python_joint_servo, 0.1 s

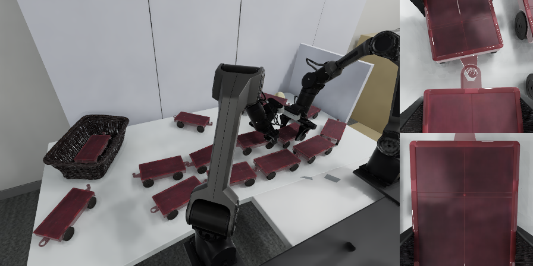R joints 7 108 -55 21 43 -107, 296 -213 33, -5 26 -96, 99 13 -1, 74. L joints -44 122 -80 -40 36 80, 287 -85 66, -1 -53 -85, -100 4 -1, 75. Camera -229 435 569, 74 -33 -58, -41 -91 0
right.servo_j([0.119, 1.881, -0.957, 0.366, 0.755, -1.866])
right.gripper.move(0.074)
left.servo_j([-0.769, 2.136, -1.405, -0.690, 0.626, 1.403])
left.gripper.move(0.075)

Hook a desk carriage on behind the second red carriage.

right.servo_j([0.123, 1.880, -0.961, 0.364, 0.758, -1.858])
right.gripper.move(0.062)
left.servo_j([-0.768, 2.145, -1.395, -0.708, 0.613, 1.422])
left.gripper.move(0.062)
